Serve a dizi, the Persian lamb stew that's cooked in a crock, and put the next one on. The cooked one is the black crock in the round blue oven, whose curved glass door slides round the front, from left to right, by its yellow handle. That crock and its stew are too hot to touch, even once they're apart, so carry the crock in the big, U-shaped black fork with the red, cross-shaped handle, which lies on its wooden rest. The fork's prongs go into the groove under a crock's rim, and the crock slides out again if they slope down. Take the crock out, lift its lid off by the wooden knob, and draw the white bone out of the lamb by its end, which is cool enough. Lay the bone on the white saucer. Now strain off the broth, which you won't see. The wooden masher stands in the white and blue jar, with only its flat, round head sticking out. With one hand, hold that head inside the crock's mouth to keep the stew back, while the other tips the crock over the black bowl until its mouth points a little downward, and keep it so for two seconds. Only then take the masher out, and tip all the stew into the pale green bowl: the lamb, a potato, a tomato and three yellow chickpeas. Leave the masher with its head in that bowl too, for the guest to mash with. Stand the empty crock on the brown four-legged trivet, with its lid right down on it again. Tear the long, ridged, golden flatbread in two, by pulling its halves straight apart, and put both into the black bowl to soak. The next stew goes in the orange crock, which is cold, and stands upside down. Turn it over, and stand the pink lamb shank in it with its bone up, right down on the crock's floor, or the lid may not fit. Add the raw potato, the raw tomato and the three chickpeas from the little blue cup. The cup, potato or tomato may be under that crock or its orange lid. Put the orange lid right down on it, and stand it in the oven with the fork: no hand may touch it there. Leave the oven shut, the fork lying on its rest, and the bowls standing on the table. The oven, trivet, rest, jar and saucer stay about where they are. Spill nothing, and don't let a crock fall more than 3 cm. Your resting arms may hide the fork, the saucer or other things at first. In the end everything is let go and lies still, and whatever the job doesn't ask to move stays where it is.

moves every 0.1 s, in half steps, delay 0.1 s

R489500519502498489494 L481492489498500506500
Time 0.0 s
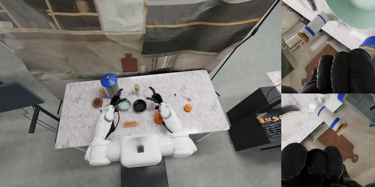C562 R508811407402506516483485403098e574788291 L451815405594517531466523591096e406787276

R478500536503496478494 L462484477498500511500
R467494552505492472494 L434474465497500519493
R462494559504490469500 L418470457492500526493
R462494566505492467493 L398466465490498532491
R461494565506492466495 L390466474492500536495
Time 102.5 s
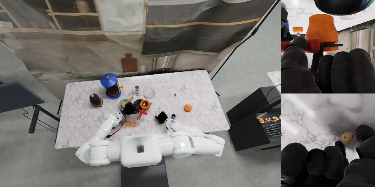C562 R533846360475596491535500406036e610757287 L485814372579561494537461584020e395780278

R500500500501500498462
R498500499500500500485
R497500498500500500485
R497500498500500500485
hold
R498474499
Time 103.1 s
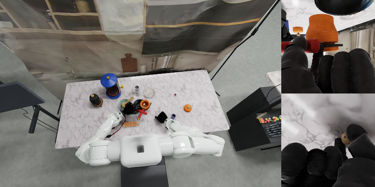C562 R533846359476597491535500406019e611755287 L485814372579561494537461584020e395780278

R498450499
R493418510501498503490
R487398515501494503490
R471386531501486503490
R458382544501480503490
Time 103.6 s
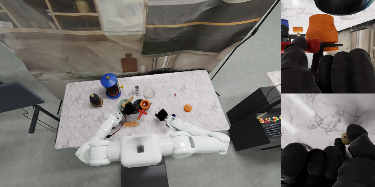C562 R530827361476596487539498408019e613748291 L485814372579561494537461584020e395780278

R450386560502478504490
R446392569504476505490
R438400577503472507490
R438404581500472507490
R433442585500472507490
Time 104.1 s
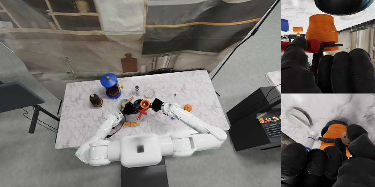C562 R517805374476595480559498419019e610752300 L485814372579561494537461584020e395780278

R426480588503470507490
R437518557499482504490
R454532532
R477524509
R492508502
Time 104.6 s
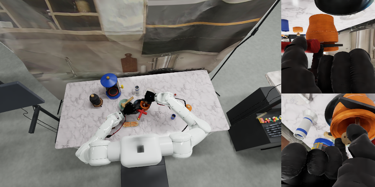C562 R501804387476594476571500430019e595765315 L485814372579561494537461584020e395780278

hold
hold
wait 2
R498504503500510500490
R496508507500520500490
R494512501498522499490
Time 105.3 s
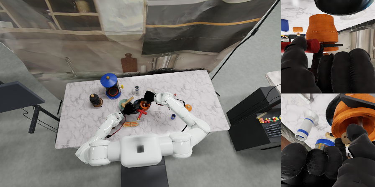C562 R501805389474594478566500424019e594766315 L485814372579561494537461584020e395780278

R494512501500522500490
R498506499500512500519
R501504496497502501519
R503500499499500502514
hold
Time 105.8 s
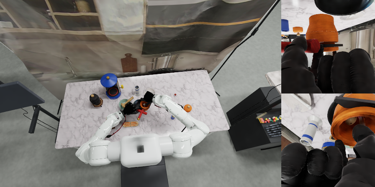C562 R501806389472594480558500419031e594768313 L485814372579561494537461584020e395780278

R503478499
R503454499
R530462516501504498500
R556488531502510497500
R576516537502512497500
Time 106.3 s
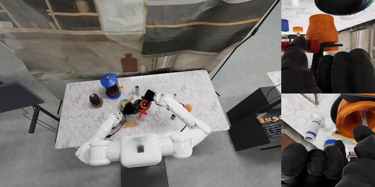C562 R506801392472594482556500417031e596765313 L485814372579561494537461584020e395780278

R577532536501512498500
R582542536499512497500
R580540535499512497500
R582540536499514497500
R582540536499512497500
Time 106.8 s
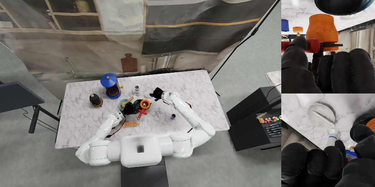C562 R525809401471595486547501412031e600762309 L485814372579561494537461584020e395780278

R582540536498512496505
R583538537499514497505
R581536538499512497500
R582540536499512497500
R581536538499514497500
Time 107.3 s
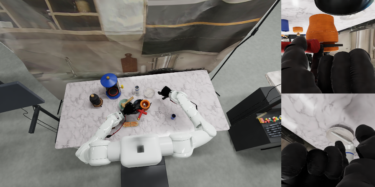C562 R545818411472595489538500407035e601762309 L485814372579561494537461584020e395780278

R579536537499514497500
R580534540501512498500
R580536540501512498500
R581538538499512497500
R577538536499512497500
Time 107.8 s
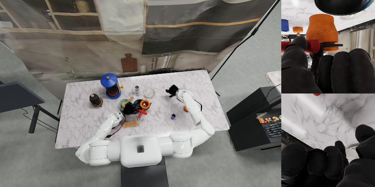C562 R564827421473596492528500404035e598762313 L485814372579561494537461584020e395780278

R579536537499512497505
R579536537499512497505
R570532533501512498500
R560528526500510500500
R533516512498506499500
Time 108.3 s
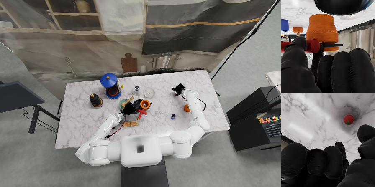C562 R581836429474597496520501402039e593763320 L485814372579561494537461584020e395780278

R514504505
hold
hold
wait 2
R494514498
R492526497
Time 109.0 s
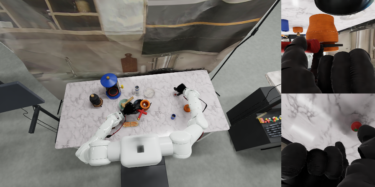C562 R583837430475597496518500402039e590763323 L485814372579561494537461584020e395780278

R491534496
R492532497
R492532497
R491532496
R497520498
